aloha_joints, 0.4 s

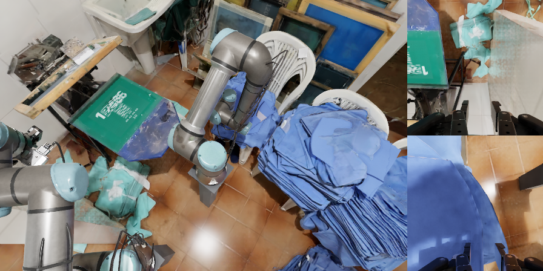R joints 4 -38 138 -189 -90 -79, 154 -612 -222, 0 0 -100, 14 99 0, 36. L joints 43 -117 105 -95 -68 -49, 414 148 428, 47 5 -88, -10 99 0, 34. Camera -167 22 1081, 26 -33 -91, -79 -61 0
[0.754, -2.047, 1.826, -1.662, -1.185, -0.859, 0.39, 0.065, -0.672, 2.403, -3.301, -1.578, -1.372, 0.41]

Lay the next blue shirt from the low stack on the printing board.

[0.754, -2.047, 1.826, -1.662, -1.185, -0.859, 0.39, 0.076, -0.600, 2.374, -3.344, -1.574, -1.350, 0.37]
